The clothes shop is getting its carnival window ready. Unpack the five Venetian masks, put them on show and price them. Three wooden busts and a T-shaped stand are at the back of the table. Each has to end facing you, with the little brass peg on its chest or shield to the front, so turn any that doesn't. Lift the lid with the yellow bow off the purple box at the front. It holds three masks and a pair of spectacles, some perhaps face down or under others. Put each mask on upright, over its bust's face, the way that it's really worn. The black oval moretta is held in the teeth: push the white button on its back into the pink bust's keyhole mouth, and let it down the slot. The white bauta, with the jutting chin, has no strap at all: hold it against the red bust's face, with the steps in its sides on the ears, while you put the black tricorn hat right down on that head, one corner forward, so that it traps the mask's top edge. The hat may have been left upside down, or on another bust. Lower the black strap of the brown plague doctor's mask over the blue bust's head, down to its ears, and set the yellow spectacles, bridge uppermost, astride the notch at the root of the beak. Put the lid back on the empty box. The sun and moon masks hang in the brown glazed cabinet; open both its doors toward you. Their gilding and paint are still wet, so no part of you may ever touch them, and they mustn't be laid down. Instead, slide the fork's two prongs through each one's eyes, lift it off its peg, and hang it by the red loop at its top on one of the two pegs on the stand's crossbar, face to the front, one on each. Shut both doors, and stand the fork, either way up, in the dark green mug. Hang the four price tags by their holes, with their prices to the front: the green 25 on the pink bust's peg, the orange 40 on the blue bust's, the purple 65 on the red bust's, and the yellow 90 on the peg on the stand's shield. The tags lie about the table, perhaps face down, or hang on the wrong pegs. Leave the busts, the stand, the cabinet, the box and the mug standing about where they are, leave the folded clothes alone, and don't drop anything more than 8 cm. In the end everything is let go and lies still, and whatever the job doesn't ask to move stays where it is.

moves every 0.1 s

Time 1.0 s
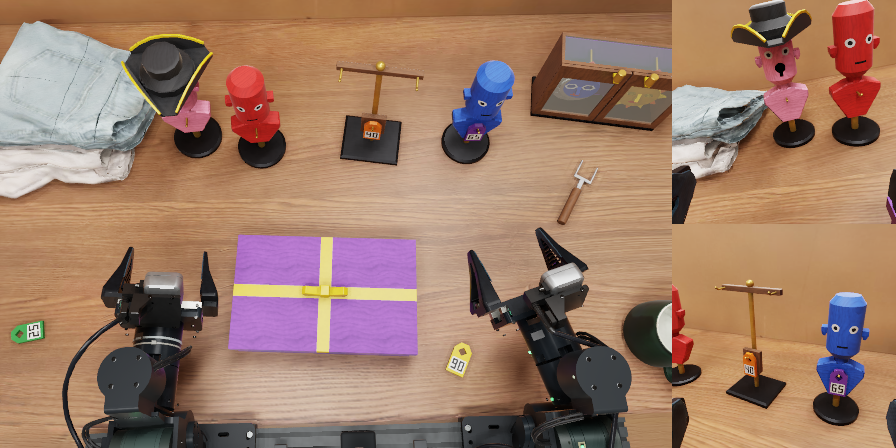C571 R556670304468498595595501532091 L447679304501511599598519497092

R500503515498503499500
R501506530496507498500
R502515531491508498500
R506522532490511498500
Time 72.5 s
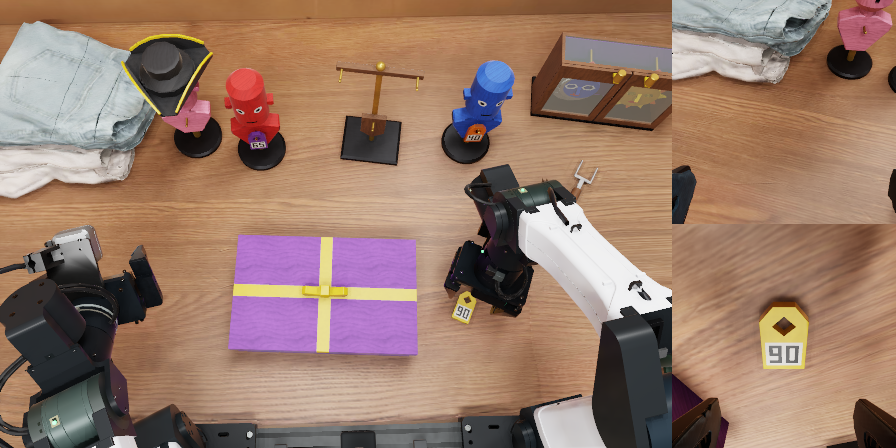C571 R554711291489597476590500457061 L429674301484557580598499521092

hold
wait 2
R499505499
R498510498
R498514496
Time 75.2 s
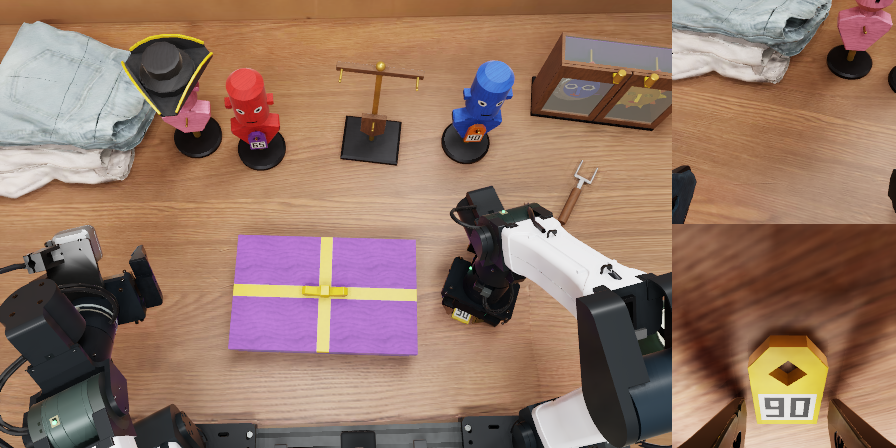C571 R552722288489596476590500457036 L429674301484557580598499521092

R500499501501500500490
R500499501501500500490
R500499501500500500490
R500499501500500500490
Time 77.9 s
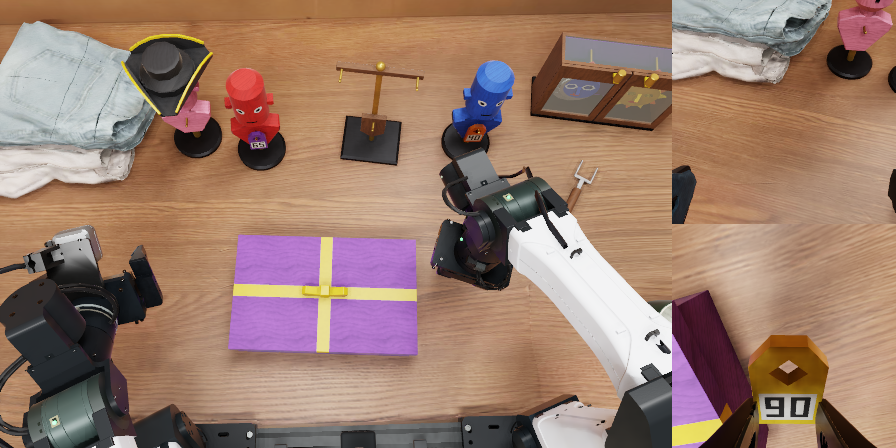C571 R546699300494600501594506468027 L429674301484557580598499521092

R492471526518494488500
R493472528519495488500
R491476532521495488500
R490481534522496489500
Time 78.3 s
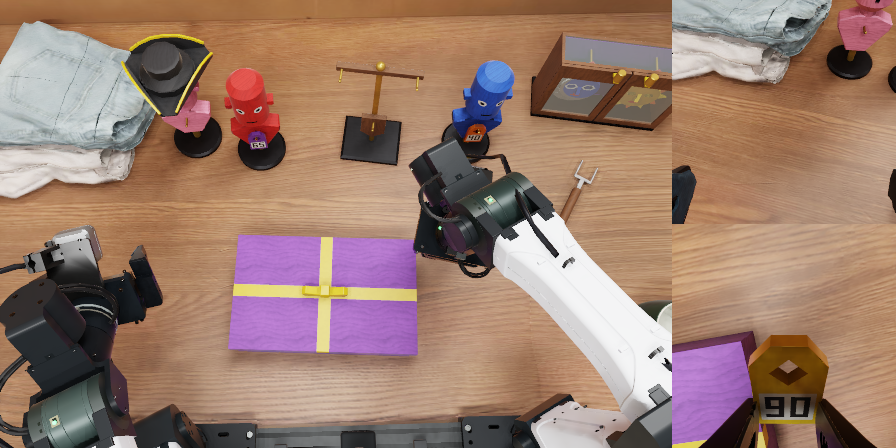C571 R541690309502598521597503477027 L429674301484557580598499521092

R487488536524496490500
R486495536524497489500
R486506534522499489500
R488519530519500488500
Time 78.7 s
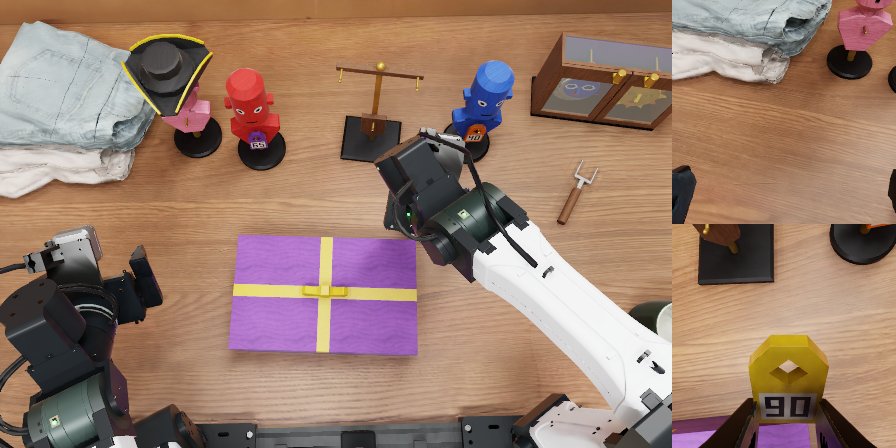C571 R531684325502584554598508484027 L429674301484557580598499521092

R498526517511501487500
R499533513509501487500
R494534518512501489500
R494536516510501489500
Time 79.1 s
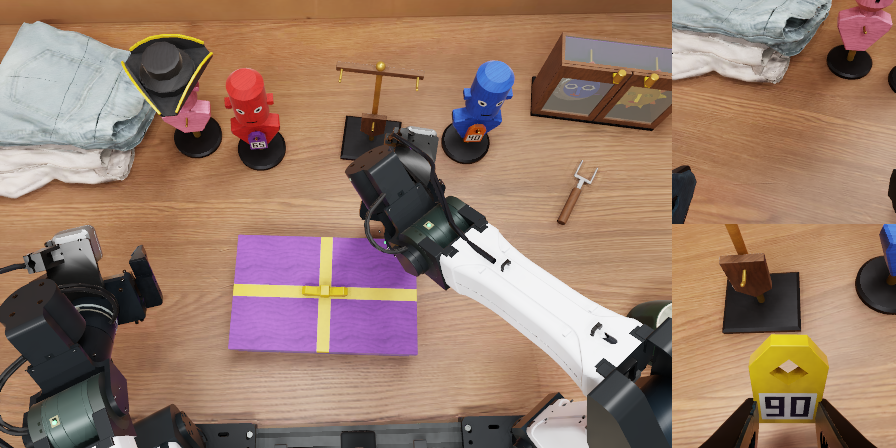C571 R525687333504574567598509485027 L429674301484557580598499521092

R496542514509501488500
R494541516511501489500
R494542514511501488500
R498542512508501487500
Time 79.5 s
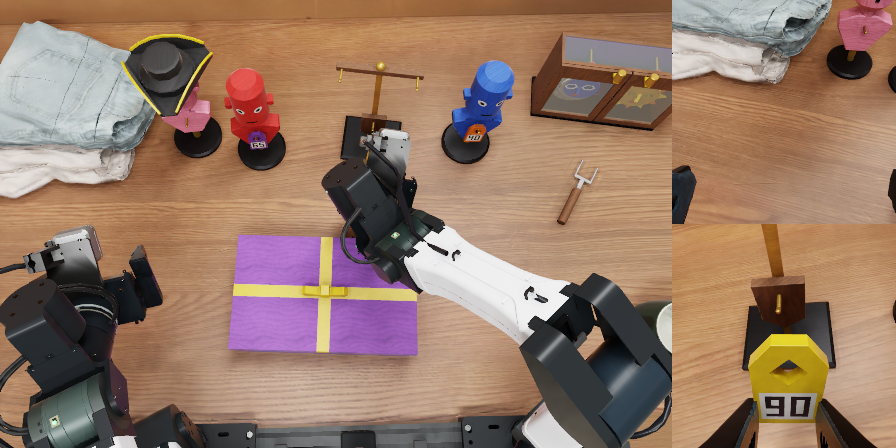C571 R518694342504561579599511487027 L429674301484557580598499521092

R501538512506502487500
R503533510505502488500
R504530507503501489500
R506524507501501491500
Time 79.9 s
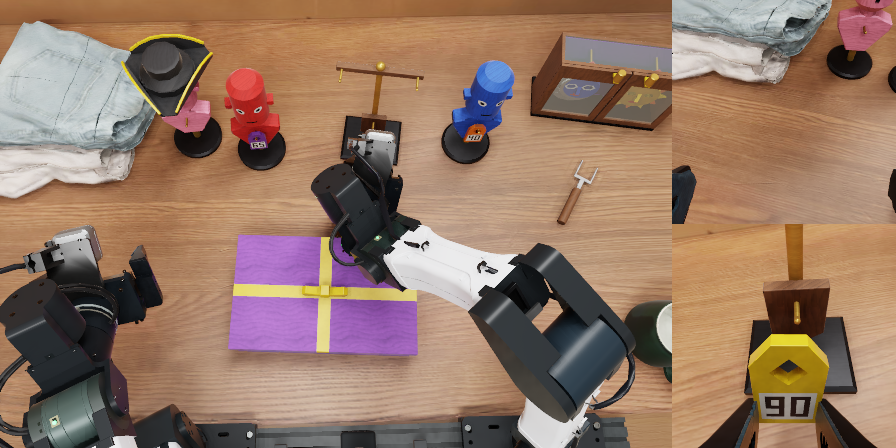C571 R515701348507552585599507487027 L429674301484557580598499521092

R509520506499501491500
R509517507499501493500
R507513508499501494500
R508511510499501495500
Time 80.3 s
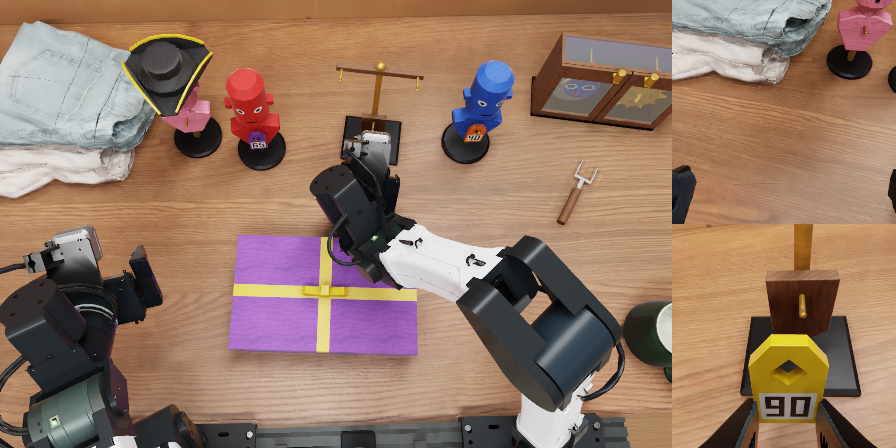C571 R515704349508552585599505488027 L429674301484557580598499521092

R508511511499502495500
R508511511499501496500
R506512508499501496500
R505512505498501496500
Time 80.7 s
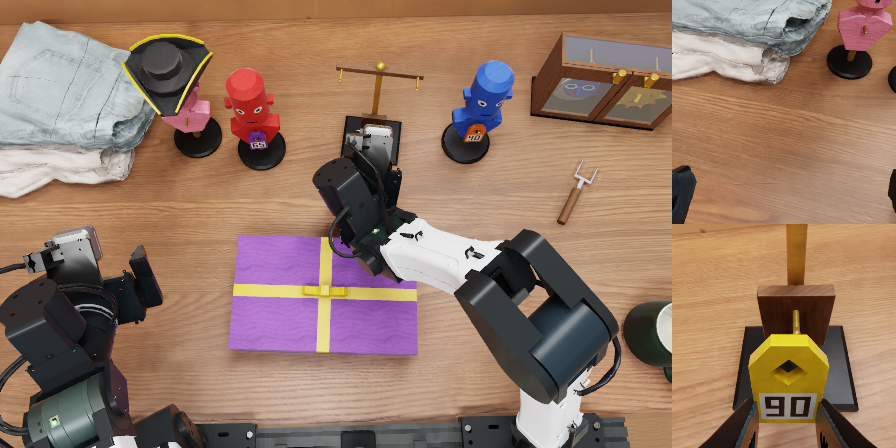C571 R516704352509551586599503487027 L429674301484557580598499521092

R504511503498500497500
R504511503498501497500
R505511502498501497500
R505511502498501497500
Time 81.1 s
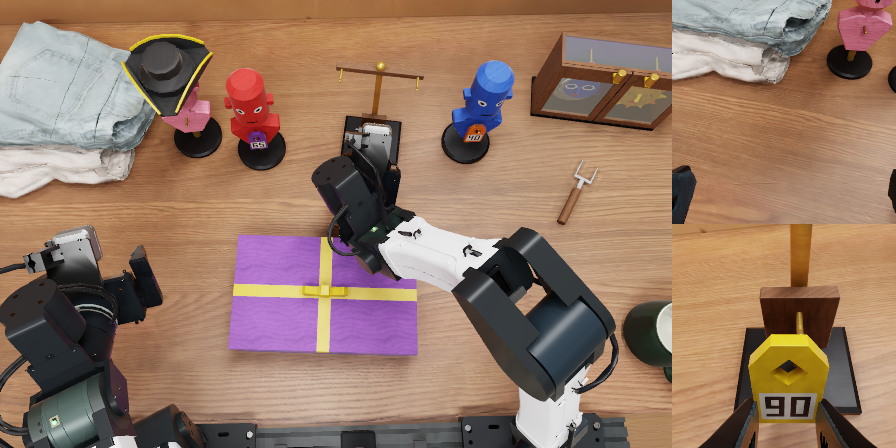C571 R516704352510551585599503487027 L429674301484557580598499521092

R505510501498500497500
R503506500
R502503500
hold
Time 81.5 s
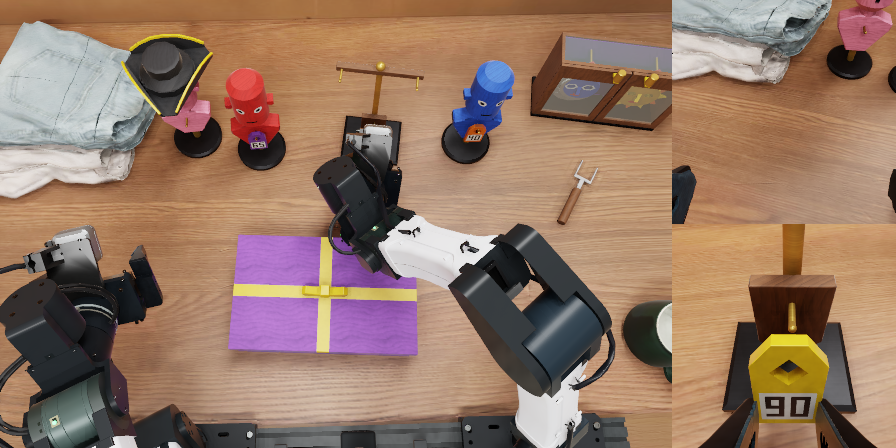C571 R517706352511552585599501487027 L429674301484557580598499521092

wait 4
R501501502500501500500
R501501505
R502500508501502501500
R500497508
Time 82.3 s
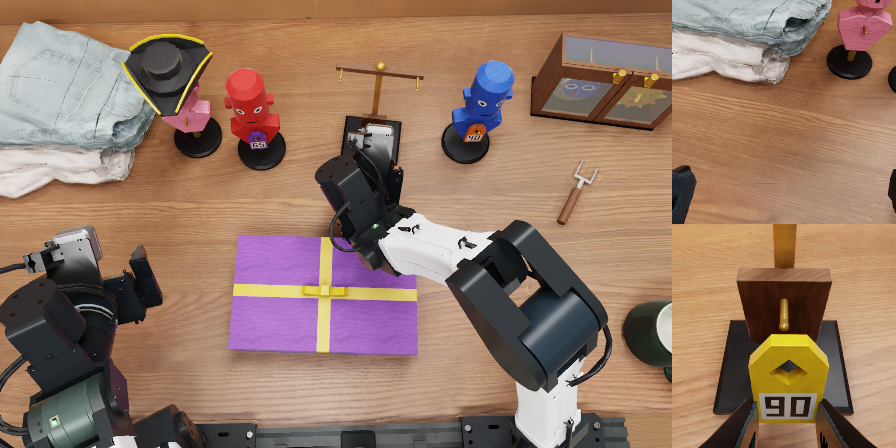C571 R518708353512552584599500486027 L429674301484557580598499521092

R499495506
R498495504
R498495503
R498496503
R498496503
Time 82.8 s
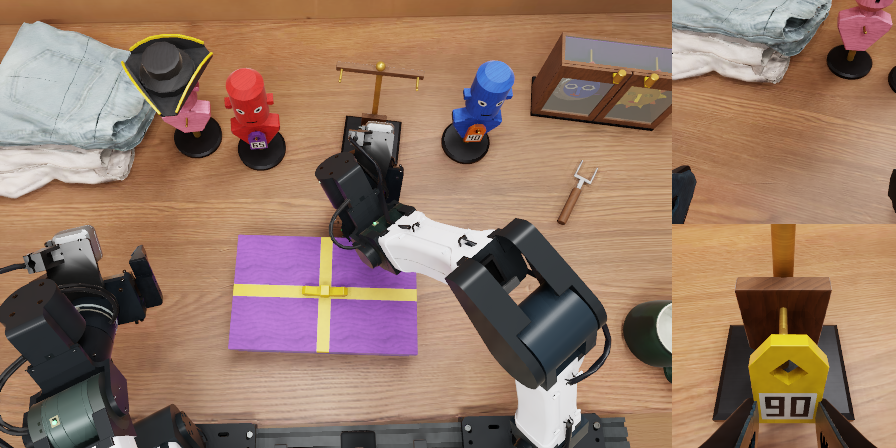C571 R518707354512552585599500485027 L429674301484557580598499521092

R498497502
R499498501
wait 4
R501500503
R501500505501501501500
